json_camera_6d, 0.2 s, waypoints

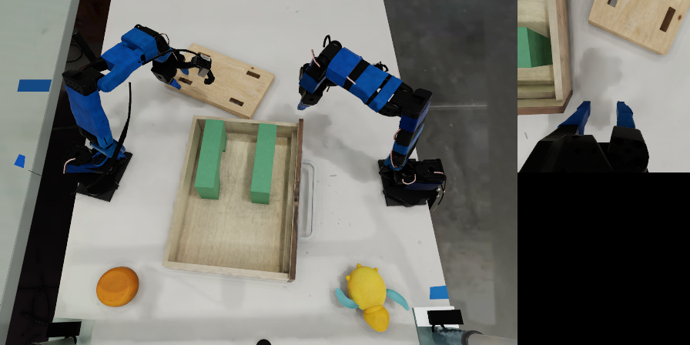R 92 -159 660, -15 26 95, 9 -96 28, 30. L -184 -222 733, 10 25 96, -43 89 -18, 31. Camera 635, -1 -39 -92
{"right": {"position": [0.092, -0.159, 0.660], "rotation": [-0.985, -0.126, -0.120, 0.089, -0.956, 0.279], "gripper": 0.030}, "left": {"position": [-0.184, -0.222, 0.733], "rotation": [0.898, 0.393, -0.196, -0.427, 0.886, -0.182], "gripper": 0.031}}

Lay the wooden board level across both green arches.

{"right": {"position": [0.092, -0.159, 0.660], "rotation": [-0.985, -0.125, -0.121, 0.087, -0.956, 0.279], "gripper": 0.030}, "left": {"position": [-0.185, -0.215, 0.746], "rotation": [0.899, 0.392, -0.196, -0.427, 0.884, -0.188], "gripper": 0.030}}
